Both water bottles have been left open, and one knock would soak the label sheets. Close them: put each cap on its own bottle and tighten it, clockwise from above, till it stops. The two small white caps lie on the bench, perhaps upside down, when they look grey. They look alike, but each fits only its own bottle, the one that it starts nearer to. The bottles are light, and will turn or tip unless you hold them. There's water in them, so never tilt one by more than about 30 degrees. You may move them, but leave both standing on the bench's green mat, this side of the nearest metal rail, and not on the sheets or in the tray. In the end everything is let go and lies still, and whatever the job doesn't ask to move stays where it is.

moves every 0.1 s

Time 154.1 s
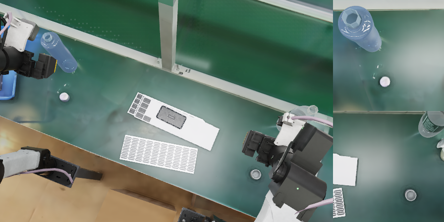C574 R567684280515589544594500466094 L409680341518586548593500464094

R501506498500501500500
R501513496500502500500
R502525491500505500471
R504531487501507499471
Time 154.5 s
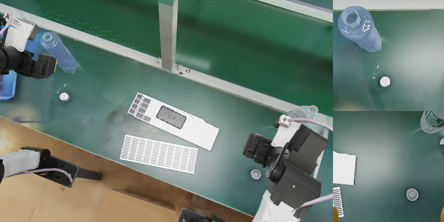C574 R567690279515589543594501465072 L409680341518586548593500464094

R504529486501508499486
R505531485501510499500
R506534485501510499500
R507538483501511499500
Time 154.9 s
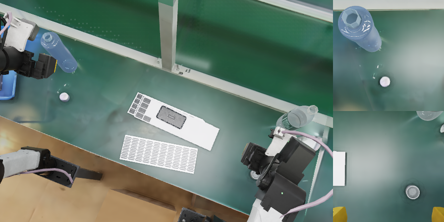C574 R568703275519589542591500458065 L409680341518586548593500464094

R506528487501509499500
R506528487501510499500
R507531487502510498500
R507537483502511499500
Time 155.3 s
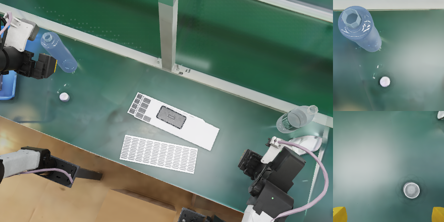C574 R569714271523588541587500451065 L409680341518586548593500464094

R505528486501509499500
R505528487501510499500
R507531488502510498500
R507537484501512499500
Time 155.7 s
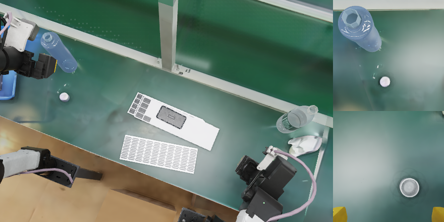C574 R570725267527587540583500445065 L409680341518586548593500464094

R506530486500510499500
R505525488501509499500
R506521490501508499500
R505520489501508500500
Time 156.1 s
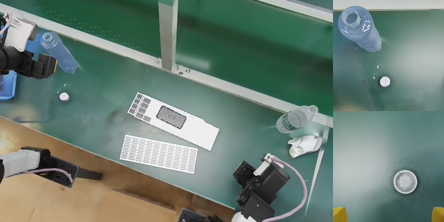C574 R571735263530588538579500439065 L409680341518586548593500464094

R505517491500507500500
R505514493501506499500
R505511495501506499500
R504506495501505499500
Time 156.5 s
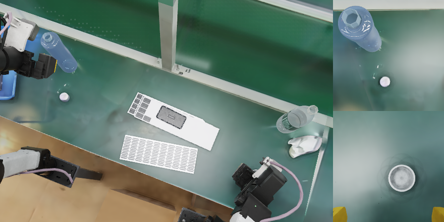C574 R571740262531588537577500436065 L409680341518586548593500464094

R504505496501504499500
R505505496501504499500
R504507495501504499500
R504508495500505499500
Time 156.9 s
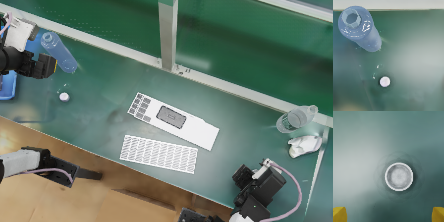C574 R571742261531588536575500434065 L409680341518586548593500464094

R504507496500504499500
R504503497501504499500
R503502498501503499500
R503501498501503499500
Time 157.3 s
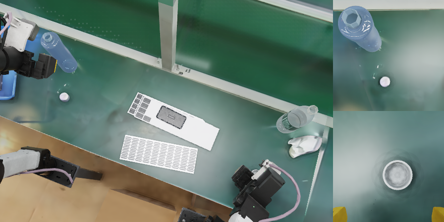C574 R571743260532588536575500433065 L409680341518586548593500464094

R504500498501503499500
R504500499501503499500
R504499499
R502500498
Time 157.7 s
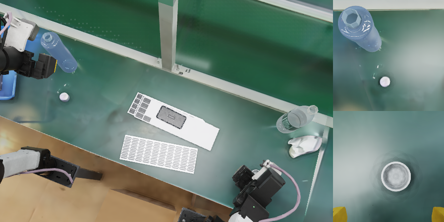C574 R572743260533588536574500432065 L409680341518586548593500464094

R502500499
hold
hold
hold
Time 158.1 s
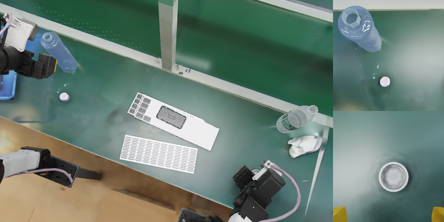C574 R572743260534587536573500431065 L409680341518586548593500464094

hold
R501504501
R503507502
R505517504
R508524505
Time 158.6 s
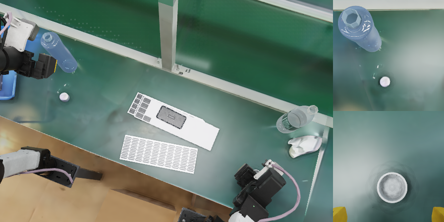C574 R575745262536585537572500431065 L409680341518586548593500464094

R507528505498499502495
R505528504497498502495
R503522505498497502500
R502518504498497501500
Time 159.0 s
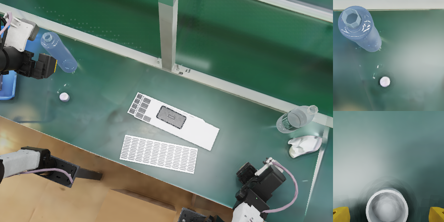C574 R578754264535587535571500430061 L409680341518586548593500464094

R500513503498497501500
R499509502499497501500
R498505501499497501500
R497503501499497501500
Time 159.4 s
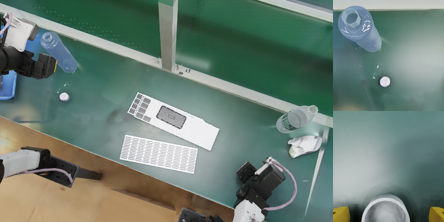C574 R578756264535587535571500430061 L409680341518586548593500464094

R497502501499497501500
R497502501499497501500
R498502501499497501500
R498502501
hold
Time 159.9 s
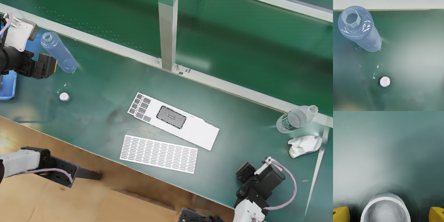C574 R578757264534587534572499431061 L409680341518586548593500464094

hold
R499499501501499500460
R499499501501500500460
R499499501500500500461
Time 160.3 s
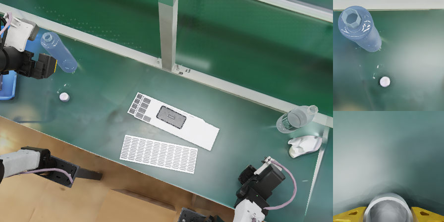C574 R578757264534588535573499431032 L409680341518586548593500464094

R500499501500500500469
R500499501500500500469
R500499501500500500469
R500493501 L505501498502502498500
R500487501 L510503496505504496500
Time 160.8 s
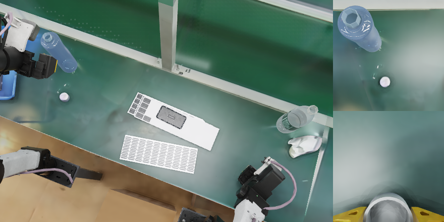C574 R577757263533588534573499431032 L409681341518586548593500464094

R499473504504500499490 L524505491511509490481
R499459509509501497490 L537504484516514485481
R494451518520501494490 L550506475519520480491
R487451523528501494490 L557508471519524476500
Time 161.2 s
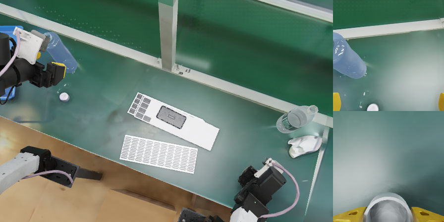C574 R576746265537583543573503432032 L420684339537569562587498451076

R473461525536499497490 L562512468517528475500
R462475523539498502490 L564515467515531475500
R456478524541495507490 L565517465511533476500
R456475525541492511490 L564519464508535478500
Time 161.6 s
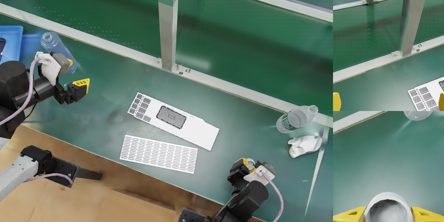C574 R565733273538552576578527443032 L440688332571540558566494425076

R454470525538488517490 L565519462505537481500
R452469525534485521490 L564520461503538483500
R448472526526481528490 L563519460501539485500
R446479525518479534490 L562525462498539489500
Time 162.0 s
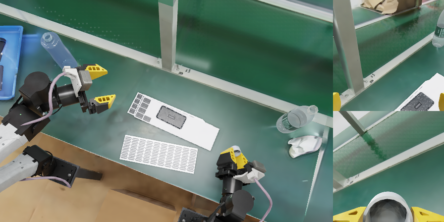C574 R550720283516522596579556474032 L462691324594516529531495405076

R443487525508476539490 L560527461497540491500
R441493525501474543490 L558525460498540491500
R439488525496473543490 L551522462499537492500
R438476525495472543490 L545520465499534494500
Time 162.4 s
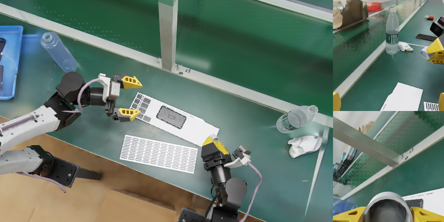C574 R532718292480519596555583495032 L482701315600506492492496400076

R438463527496471541490 L532510473500526495500
R438458528495471541490 L523499480502520495500
R442463525492472537490 L512492487502512496500
R446467521490473533490 L507491492501508497500
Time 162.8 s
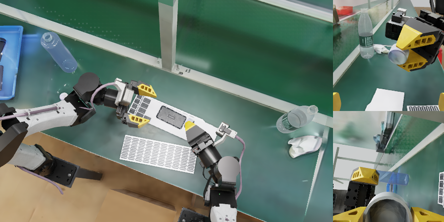C574 R513708301448509585520598501032 L489704310597502475475497403076

R459472515492479525490 L504491495501505498500
R470477510494484519490 L504492497501504498500
R483485505496491512490 L504492498501503498500
R490489503498495507490 L504492498501503498500
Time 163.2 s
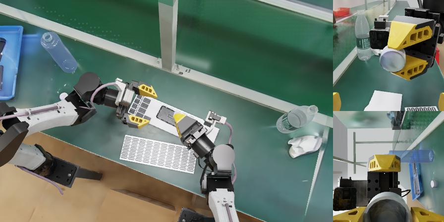C574 R505704304435504576502600496032 L490703309596502473473497404076

R494490502500497504490 L503494498
R496489502502498502490 L501497499
R496489503
R497489503
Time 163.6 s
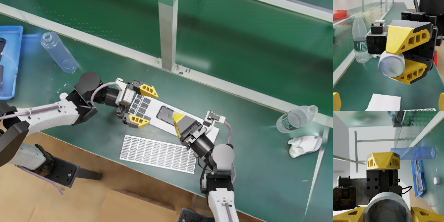C574 R504703304434503575500600496032 L490702309596501471471498404076

R498491503
R499496501
R499499500
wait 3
L503500500
L506499499
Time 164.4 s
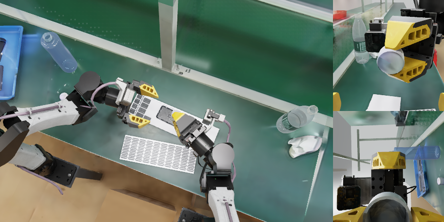C574 R503702305433502574500600497032 L491702309596500471471498404076

L513499496
L519499494
L524500494
L524501496499497501500
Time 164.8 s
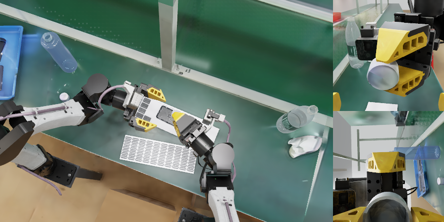C574 R503702305433502574500600497032 L497701305595500467467499405076

L522502499499496501500
L515502501499496501500
L512502502499496501500
L511502502499496501500
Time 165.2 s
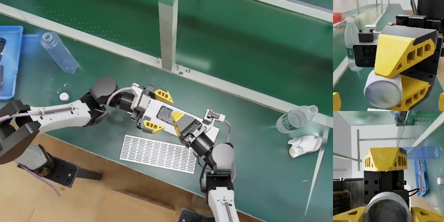C574 R503702305433502574500600497032 L501701304595500468468499405076

L512502501499497501500
L511503501499497502500
L510502501499497502500
L509502501500497501500
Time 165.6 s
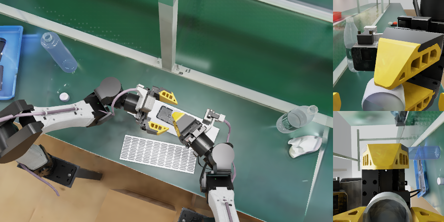C574 R503702305433502574500600497032 L505701303595500468468499405076

L510502501500497501500
L507503502500497501500
L504503502
L502503503
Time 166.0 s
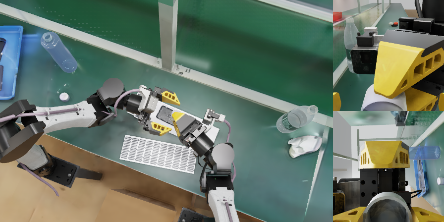C574 R503702305433502574500600497032 L506701303595500469469498405076

L502503503
L502502502
L502502502
L501502502
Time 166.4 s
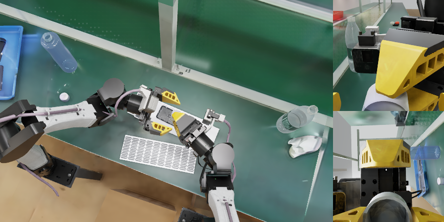C574 R503702305433502574500600497032 L507701303595501470470498405076

L501501502
hold
hold
hold
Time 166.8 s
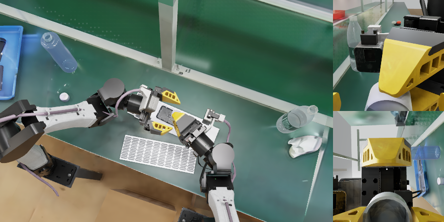C574 R503702305433502574500600497032 L507701303596501471471498404076

L500500500500500500460
L500500499500500500460
L500500499500500500460
L500500499500500500463
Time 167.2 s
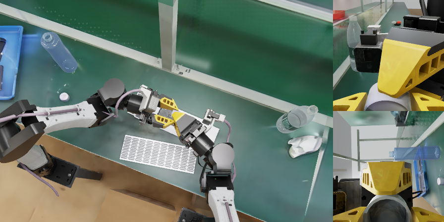C574 R503702305433502574500600497032 L507701303596501471471498404032

L499500500500500500469
L499500500500500500469
L500500500500500500469
R500500500500500500521
R500500500500500500521
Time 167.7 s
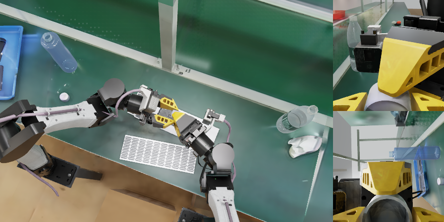C574 R503702305433502574500600497042 L507701303596501471471498404032

R500500500500500500517
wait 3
R503500497 L498500500
R506500493 L497500500
R517500485502502497540 L494500501
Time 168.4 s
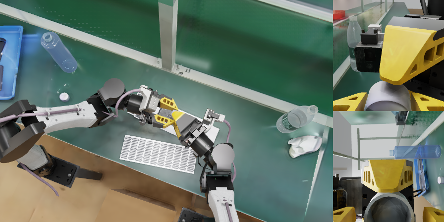C574 R504701304433501574500600498062 L507701303596501471471498404032

R527502477505504495540 L491500502
R539508471510509488522 L488500502499500501490
R545515469512512483500 L484500503497500502490
R550517472515516477500 L481497503491497506490
